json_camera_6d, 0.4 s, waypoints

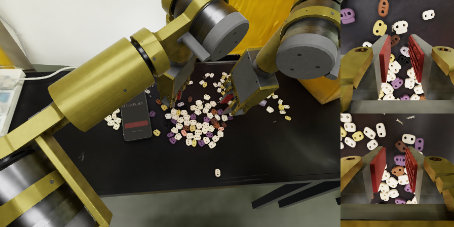R 156 -23 627, -11 33 94, 19 93 -31, 23. L 11 -40 631, -2 34 94, 57 -77 29, 21. Camera 559, 2 -51 -86
{"right": {"position": [0.156, -0.023, 0.627], "rotation": [0.976, -0.141, 0.166, 0.187, 0.933, -0.308], "gripper": 0.023}, "left": {"position": [0.011, -0.040, 0.631], "rotation": [-0.822, -0.540, 0.177, 0.568, -0.769, 0.292], "gripper": 0.021}}

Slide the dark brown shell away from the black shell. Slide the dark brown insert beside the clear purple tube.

{"right": {"position": [0.156, -0.023, 0.627], "rotation": [0.540, -0.773, 0.332, 0.835, 0.543, -0.094], "gripper": 0.024}, "left": {"position": [0.008, -0.041, 0.632], "rotation": [-0.232, -0.917, 0.325, 0.972, -0.209, 0.103], "gripper": 0.022}}
